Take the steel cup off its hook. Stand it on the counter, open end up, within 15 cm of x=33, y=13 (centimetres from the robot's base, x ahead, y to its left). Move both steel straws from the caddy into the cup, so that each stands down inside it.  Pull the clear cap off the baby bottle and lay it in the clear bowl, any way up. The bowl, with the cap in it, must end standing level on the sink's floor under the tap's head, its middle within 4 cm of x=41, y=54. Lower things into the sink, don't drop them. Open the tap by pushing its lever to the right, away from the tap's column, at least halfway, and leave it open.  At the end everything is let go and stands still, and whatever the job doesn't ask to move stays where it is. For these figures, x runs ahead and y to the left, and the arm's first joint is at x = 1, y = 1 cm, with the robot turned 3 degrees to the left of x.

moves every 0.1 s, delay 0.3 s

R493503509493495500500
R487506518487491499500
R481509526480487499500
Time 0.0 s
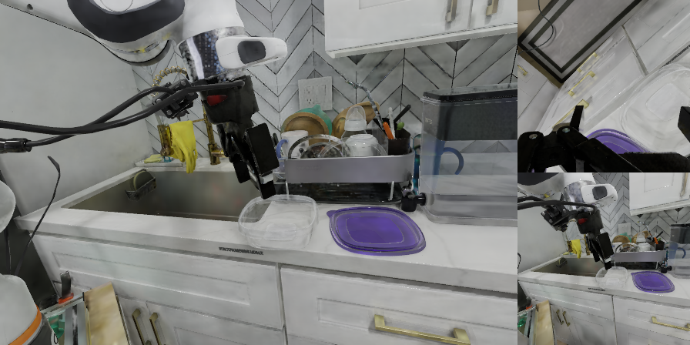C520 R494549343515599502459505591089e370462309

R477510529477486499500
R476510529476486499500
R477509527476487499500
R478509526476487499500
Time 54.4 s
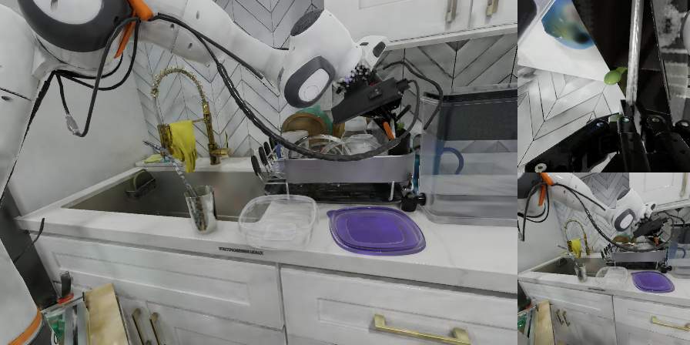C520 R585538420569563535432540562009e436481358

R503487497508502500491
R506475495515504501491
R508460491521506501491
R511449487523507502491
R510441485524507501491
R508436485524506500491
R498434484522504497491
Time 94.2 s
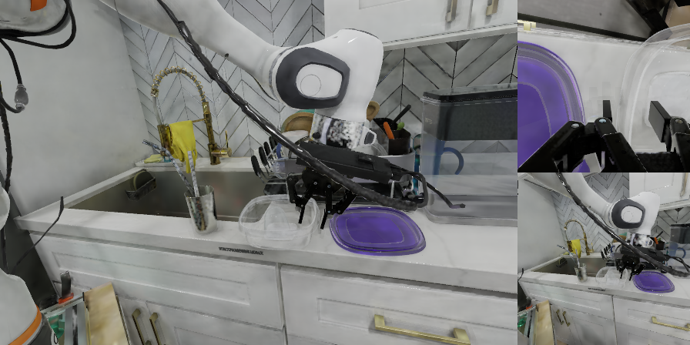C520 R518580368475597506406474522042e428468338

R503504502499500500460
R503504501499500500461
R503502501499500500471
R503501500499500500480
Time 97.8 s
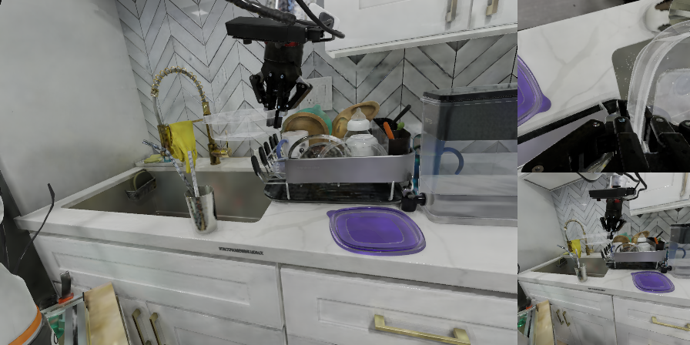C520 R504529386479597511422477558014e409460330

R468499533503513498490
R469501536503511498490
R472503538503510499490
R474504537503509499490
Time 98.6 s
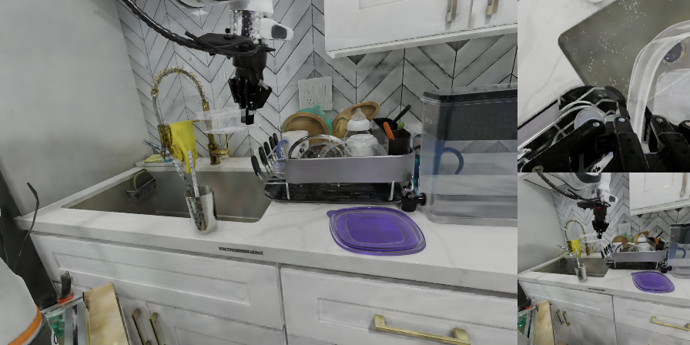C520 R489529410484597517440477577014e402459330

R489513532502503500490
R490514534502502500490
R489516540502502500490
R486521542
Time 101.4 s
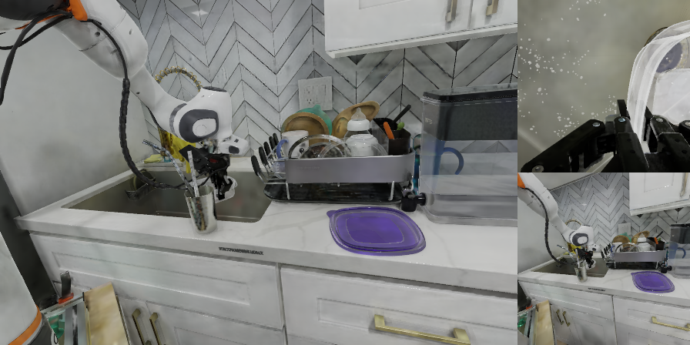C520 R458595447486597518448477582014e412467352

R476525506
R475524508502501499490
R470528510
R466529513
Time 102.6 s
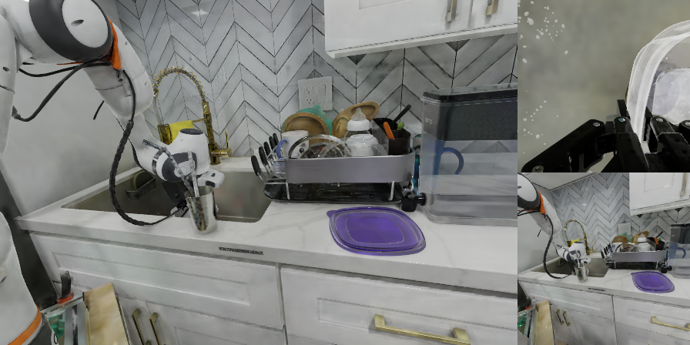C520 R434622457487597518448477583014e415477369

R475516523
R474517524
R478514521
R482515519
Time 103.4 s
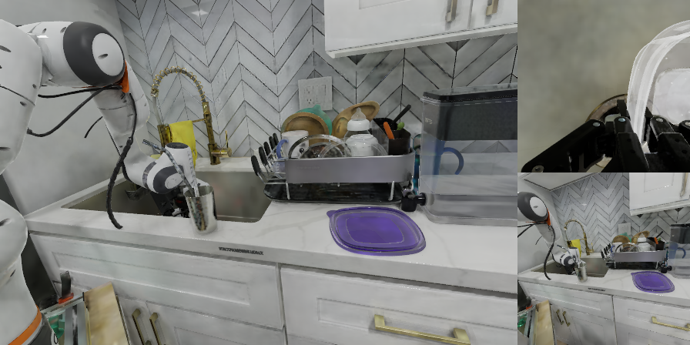C520 R418633468486597519449477583014e411486380

R498505507
R501504505
R502504503e505504501
R502504503e506504501
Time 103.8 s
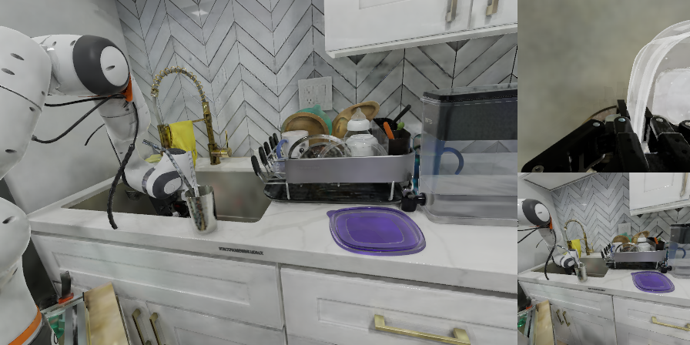C520 R415638471486597519449477583014e410490384

R501505502
R501504502
R501503501
R501503500
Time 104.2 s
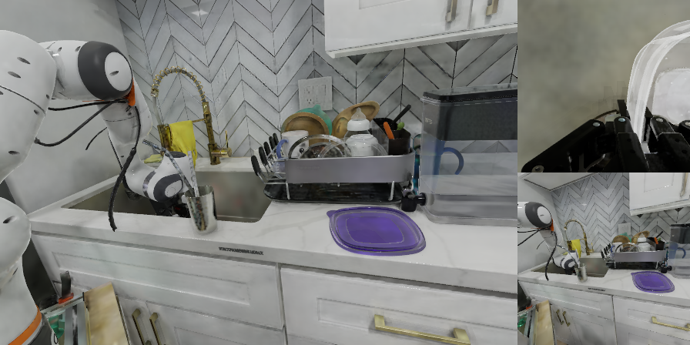C520 R415641471487597519449477583014e410492386

R500502500
hold
hold
hold
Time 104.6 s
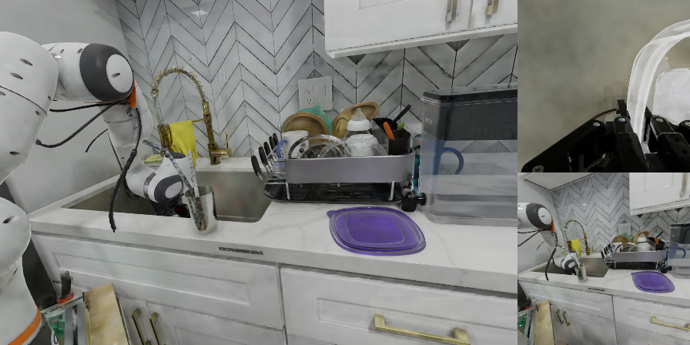C520 R415641472488597519449477583014e410493386

R500501499
R500501498
R500501498
R500500498
R500500498
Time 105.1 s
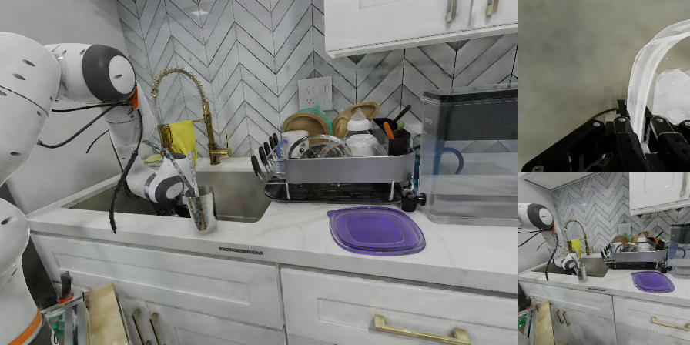C520 R415642472487597520449476582014e411493386

R500500498
R500500498500501500526
R500500498500501500526
R500500498500501500526
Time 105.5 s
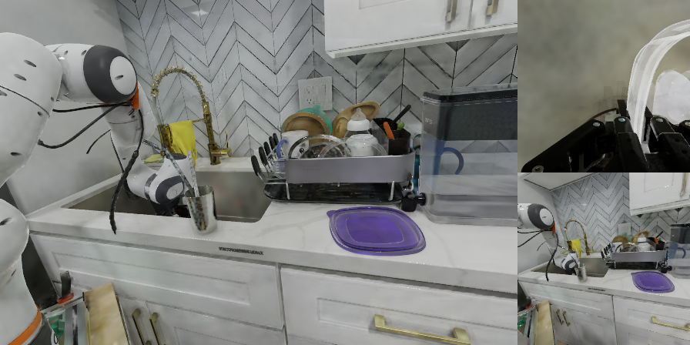C520 R415642472487597520449476582014e412493386

R500497500501500500517
R501494502501500500508
R501493502
R500494501
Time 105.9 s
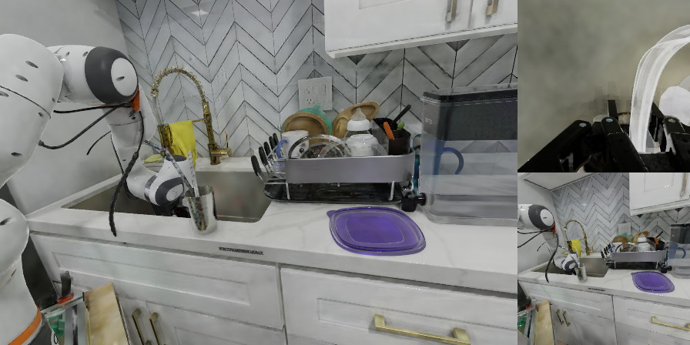C520 R415643471487597520449477583036e412494386

R499494501
R499494501
R499495500
R500497499
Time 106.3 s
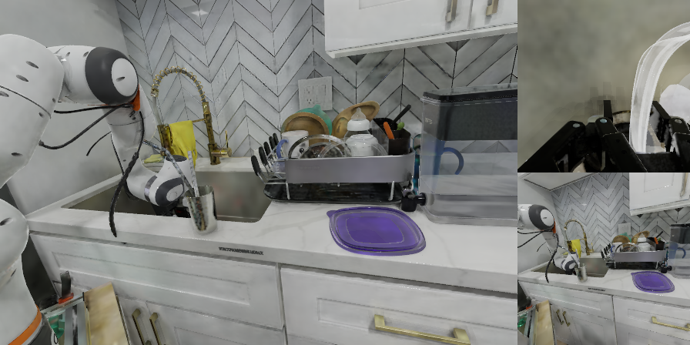C520 R415643472487597520449476583041e412494386

R500499497
R502483493
R504467489
R510450486500496498500
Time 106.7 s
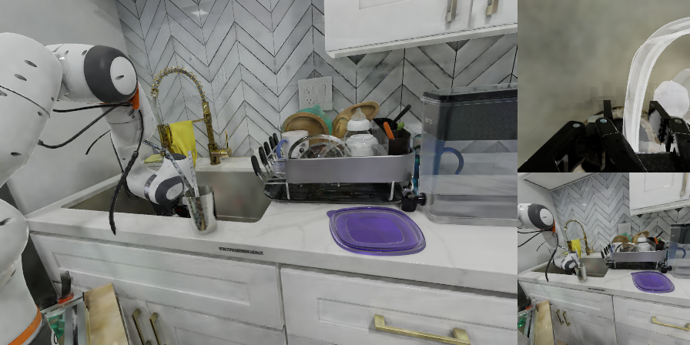C520 R415642473487597521449475583041e412493386

R516439483500493497500
R526434479502487494500
R536433476503481491500
R542434474504478488500
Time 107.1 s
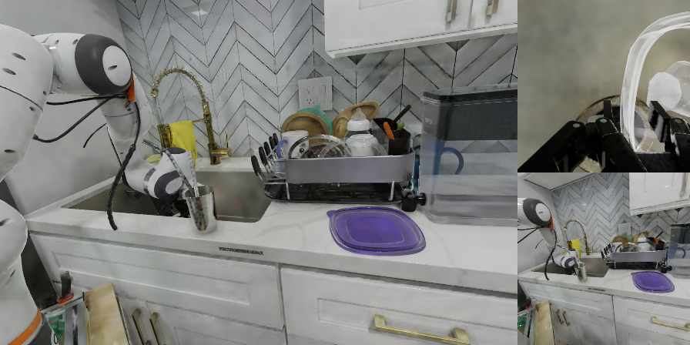C520 R418632472488597522448475582041e411486380

R544436474504476487500
R541437478504476487500
R538438482505476487500
R535439491506477487500
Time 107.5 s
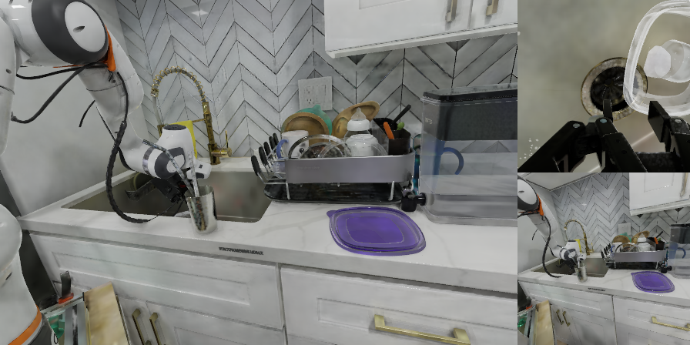C520 R428614468493596525434477572041e410476369

R533440498507478487500
R529441508509480488500
R526443516510481489500
R522445527511483490500
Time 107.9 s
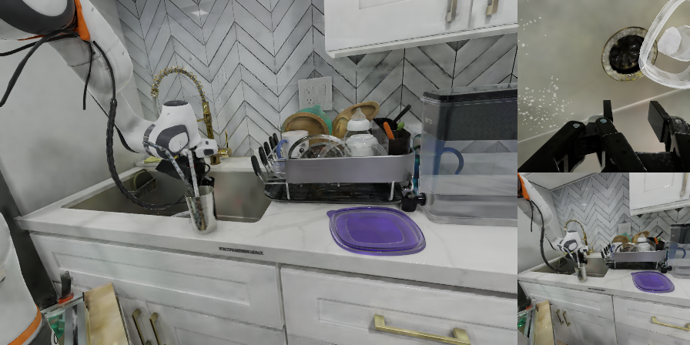C520 R441596464500595531418482554041e408467356

R521445538513484490500
R519446551515486491500
R518447560517487491500
R518448565518489492500
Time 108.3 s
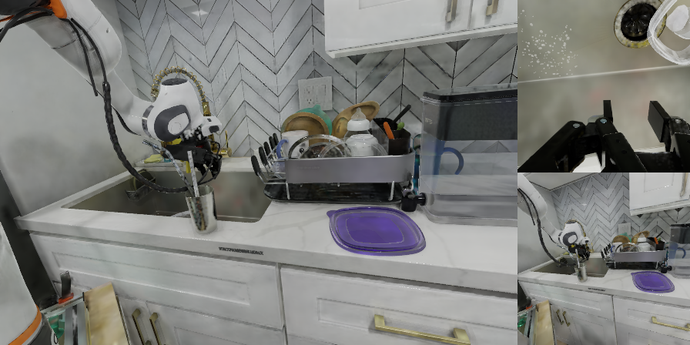C520 R449579467505591541408489537041e405464349

R519450570519489492500
R520453573519489492500
R521455575519489492500
R521468572517491493500
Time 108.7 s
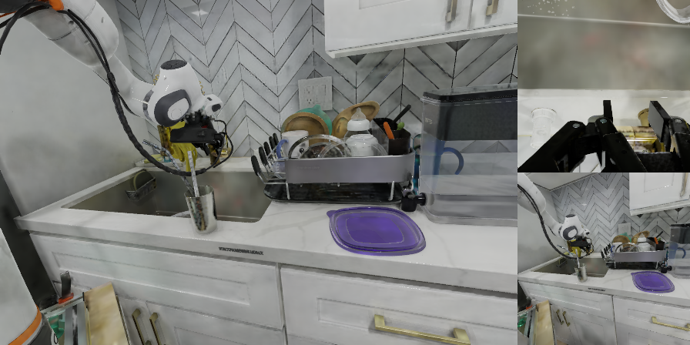C520 R454559482508582557403494523041e406464350

R520481568514493495500
R516494552510496497500
R514508546507498499500
R511515540505499500500
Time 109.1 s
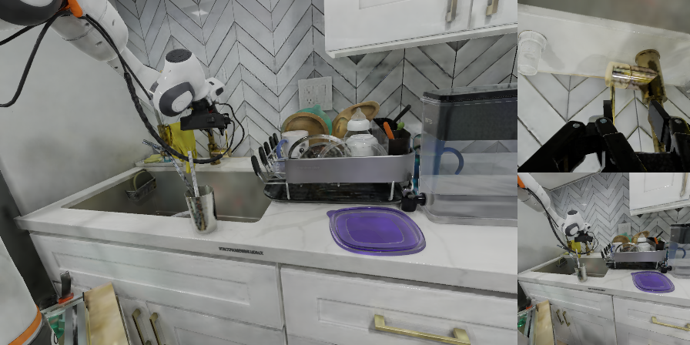C520 R457547499508571570401499512041e410467354

R510518538504499500500
R508514532503499499500
R507513530503499498500
R507512527502500498500
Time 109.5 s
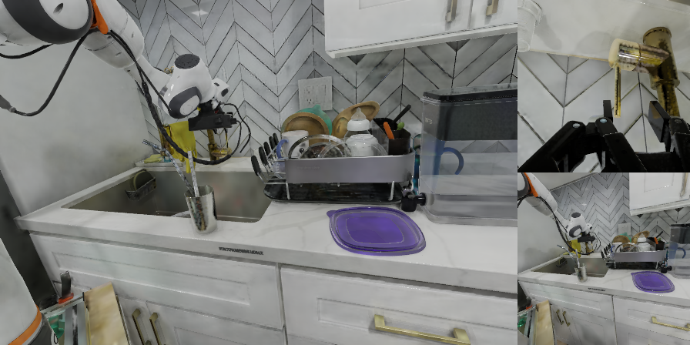C520 R459549506507569572401499511041e414471360

R508511525
R508511524
R508510523
R507510523
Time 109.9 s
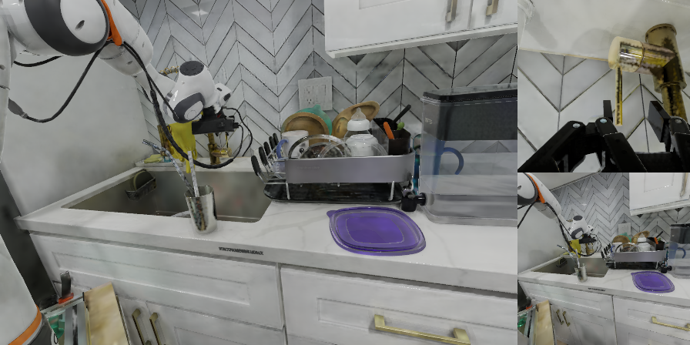C520 R460552511506568573401498510041e417474364

R507510522
R507510521
R507508519
R507506517
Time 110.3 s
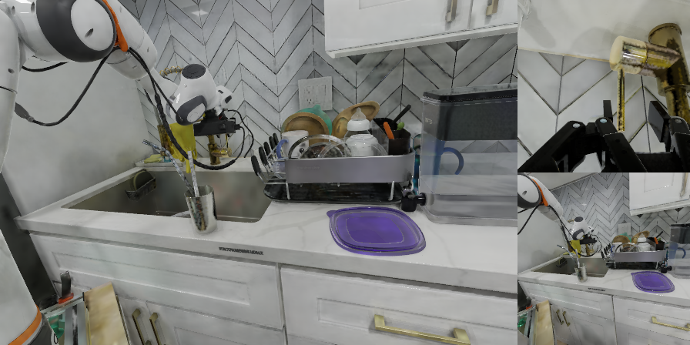C520 R460554514506568573400499510041e418476366

R506505515
R506504514
R506504513
R505504511
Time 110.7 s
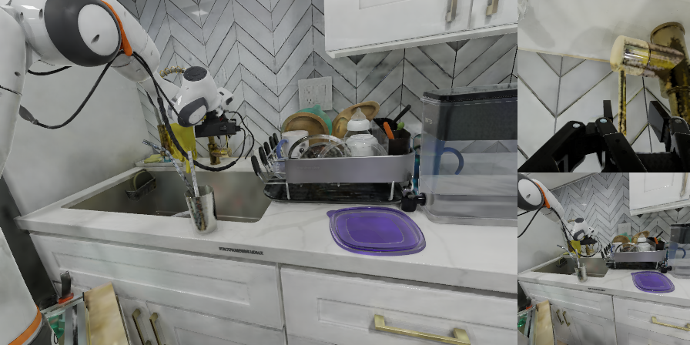C520 R460555515506568573400499510041e418478368

R503503508
R502502505
R501500502
hold
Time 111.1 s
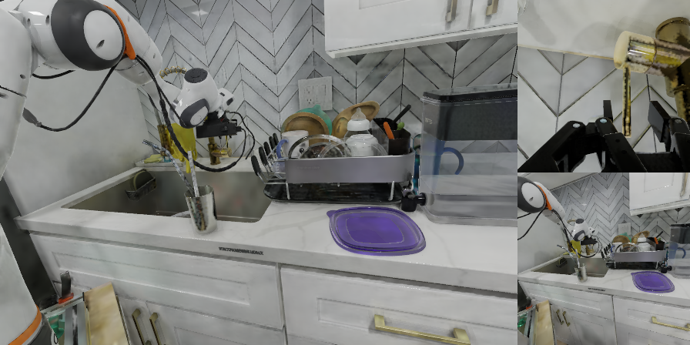C520 R461556517508568573401500511041e419479370

R500498498
R499498497
R499499497
R499499497
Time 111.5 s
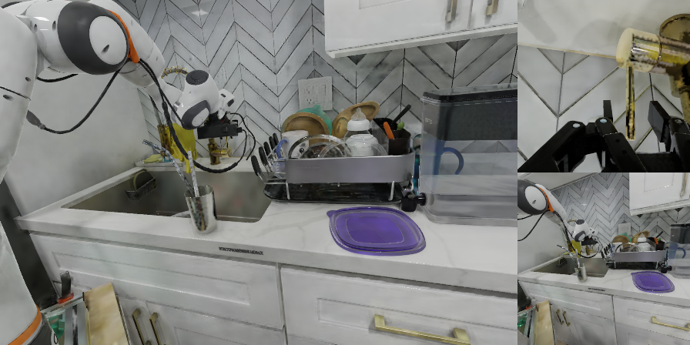C520 R462557519508567574401500511041e419480371

R499499497
R499499497
R499499497
R499499497
R499499497
R499500497
R499500497
R499501497
R499501497
R499501497
R500501498
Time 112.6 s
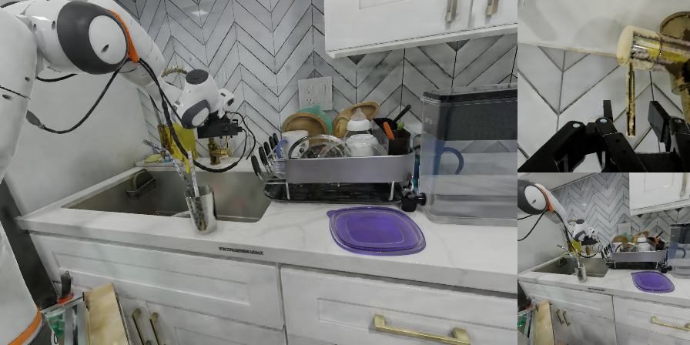C520 R462556519508567574401500511041e419480371

hold
hold
hold
hold
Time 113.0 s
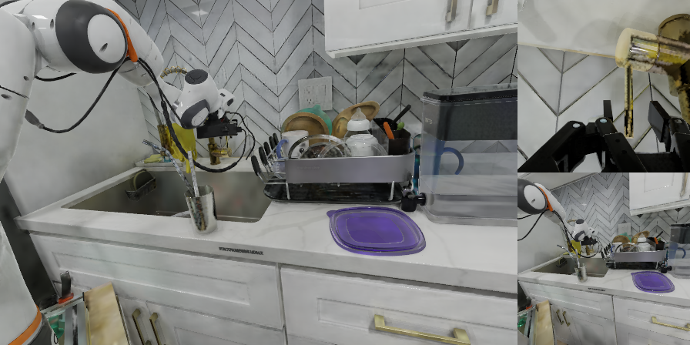C520 R462556518508567574401500511041e419480371

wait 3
R507501498
R514502496
R519503495
R520504495
R517504497
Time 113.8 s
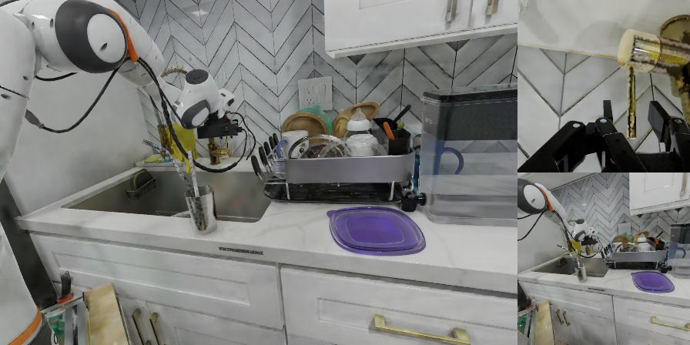C520 R463556518508567574401500512041e419480370

R511503501
R510503502
R510503503
R511504503
